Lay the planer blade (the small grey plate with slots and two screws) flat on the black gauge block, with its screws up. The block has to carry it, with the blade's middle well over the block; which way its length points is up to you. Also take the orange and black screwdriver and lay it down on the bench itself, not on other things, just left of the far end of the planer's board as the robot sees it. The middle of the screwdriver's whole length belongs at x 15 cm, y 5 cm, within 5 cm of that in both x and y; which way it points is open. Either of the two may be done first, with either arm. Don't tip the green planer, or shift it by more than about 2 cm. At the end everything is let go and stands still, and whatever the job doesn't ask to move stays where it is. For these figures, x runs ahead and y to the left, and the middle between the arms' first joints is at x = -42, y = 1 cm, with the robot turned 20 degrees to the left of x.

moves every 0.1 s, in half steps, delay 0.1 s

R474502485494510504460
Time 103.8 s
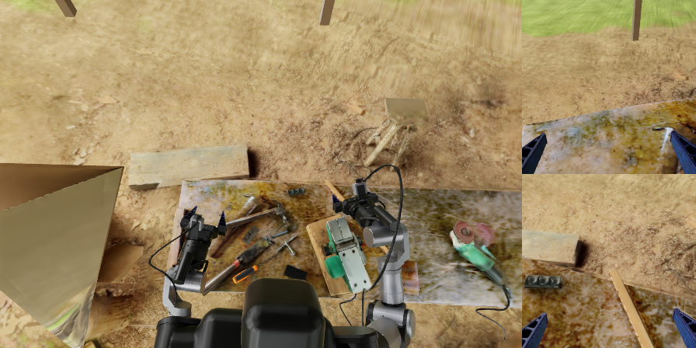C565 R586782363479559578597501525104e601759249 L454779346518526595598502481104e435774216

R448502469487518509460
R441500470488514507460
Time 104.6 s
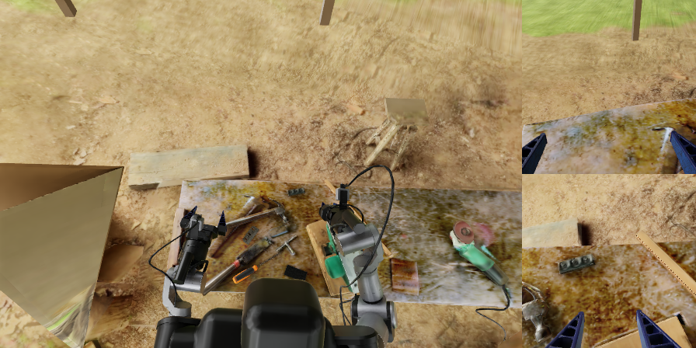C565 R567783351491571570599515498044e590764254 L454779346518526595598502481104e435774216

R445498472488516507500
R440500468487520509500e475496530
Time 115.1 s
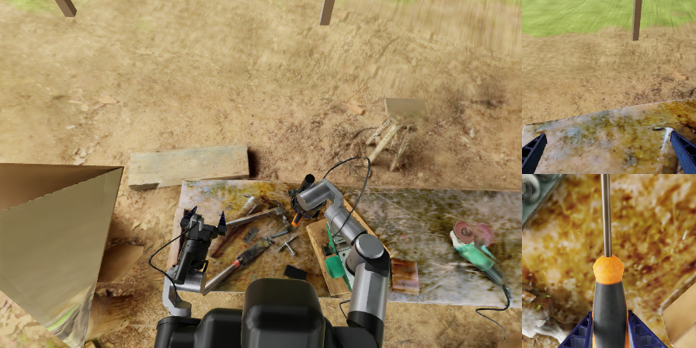C565 R546821352496599513585511448029e578730292 L454779346518526595598502481104e435774216

R504520502
R504516502
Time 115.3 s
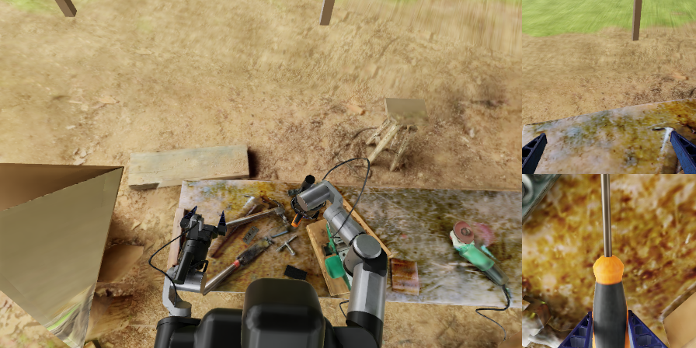C565 R546824353496599513585511448029e576732292 L454779346518526595598502481104e435774216

R502514501
R500514500
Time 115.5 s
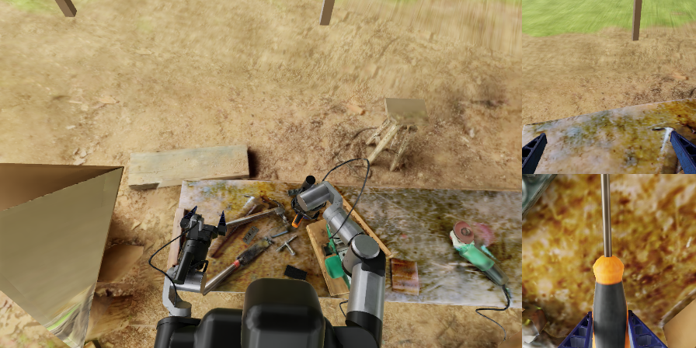C565 R546826353496599513584510448029e576732291 L454779346518526595598502481104e435774216

R502514501
R502512501
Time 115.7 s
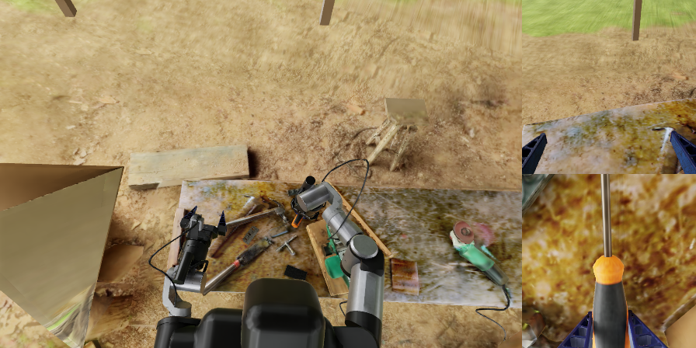C565 R546827353496599513584511448029e575733291 L454779346518526595598502481104e435774216

R500506500
hold
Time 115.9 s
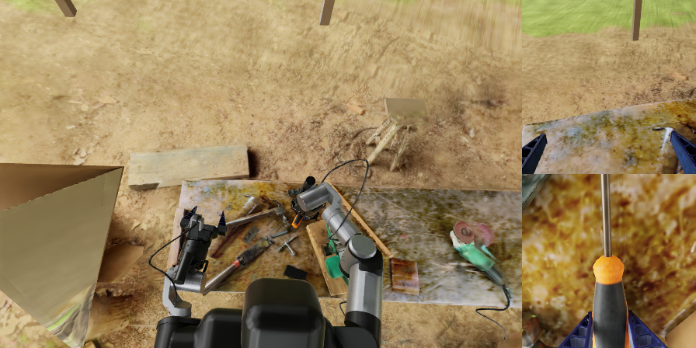C565 R547828353496599513584510448029e574733291 L454779346518526595598502481104e435774216

hold
hold
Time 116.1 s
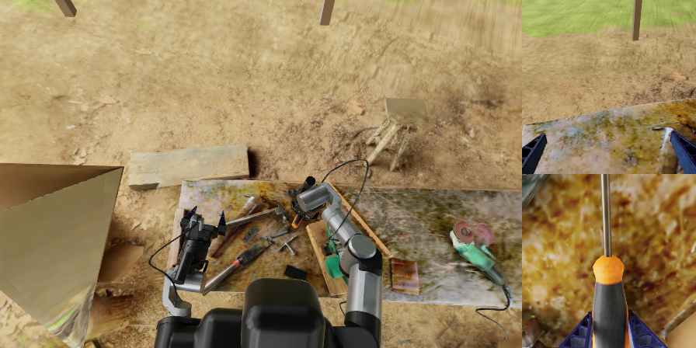C565 R547828353496599513584510447029e574734291 L454779346518526595598502481104e435774216

R500500500500498500516
R500500500500498500516
R498500499500500500513
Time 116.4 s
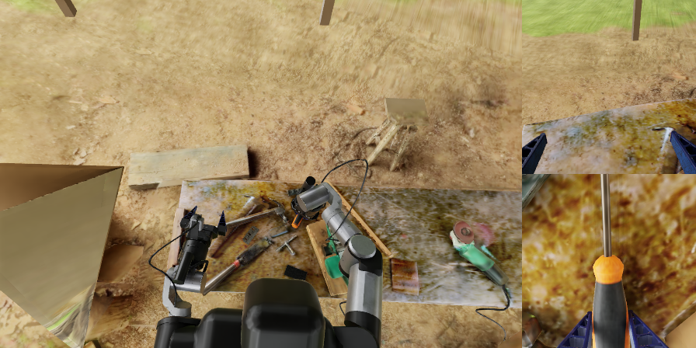C565 R547828353496599513585510448030e574734291 L454779346518526595598502481104e435774216

hold
hold
